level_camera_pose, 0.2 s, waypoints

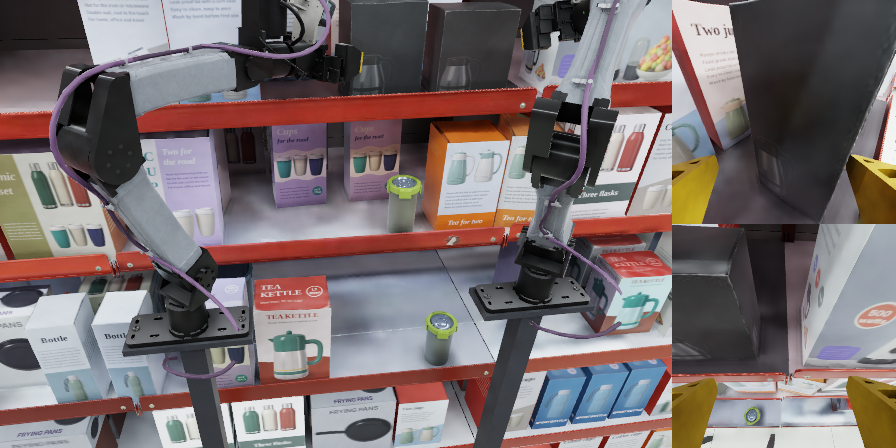R 387 187 888, -9 52 85, 99 -5 14, 93. L 2 227 934, 66 12 74, 74 0 -67, 92. Camera 607, 0 54 84, 100 -1 0
R597547472491552585599495514093 L500557484566512574574500433092

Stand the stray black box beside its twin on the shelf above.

L500558474565517574576499434093
